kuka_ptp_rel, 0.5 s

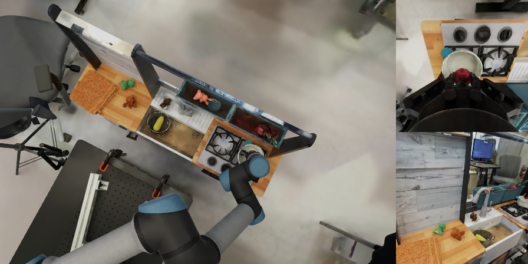R joints -215 -5 57 -151 -84 -215, 752 -324 287, 19 0 -98, -1 100 0, 37. Camera 595 -127 1615, 10 6 -99, 48 -88 0

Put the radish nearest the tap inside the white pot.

PTP_REL {A1 0.03, A2 1.65, A3 -1.61, A4 -0.04, A5 0.00, A6 0.03}
GRIP(0.4)
